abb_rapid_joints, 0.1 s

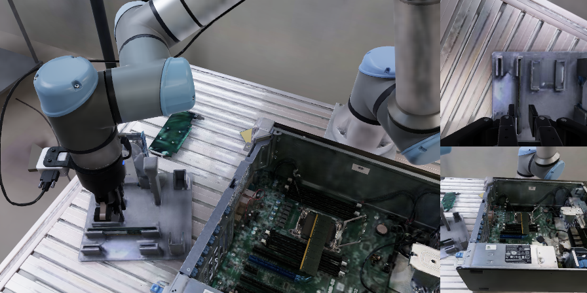R joints 38 -68 98 -120 -89 -167, 475 -385 96, 0 0 -100, -91 -42 0, 22. Camera 747 -62 725, -59 -26 -76, -40 92 0
MoveAbsJ [38.0,-67.9,98.3,-119.5,-89.5,-167.2], vmax, fine, tool0;
g_MoveTo 21.6;

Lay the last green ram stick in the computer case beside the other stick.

MoveAbsJ [38.1,-66.0,100.2,-123.3,-89.5,-167.2], vmax, fine, tool0;
g_MoveTo 22.2;
